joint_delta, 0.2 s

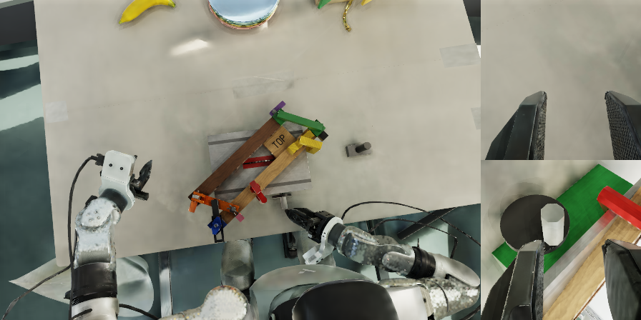R joints -3 -59 39 -57 -74 -6 43, 166 -22 77, 48 64 -60, -2 69 72, 28. L joints -49 116 -64 -4 -94 11 -30, 297 291 170, 70 -30 -65, -39 -92 0, 28. Camera 176 101 833, 16 -2 -99, -10 -99 0

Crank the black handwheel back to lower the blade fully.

R473547532554472487508501 L500500500500500500500501
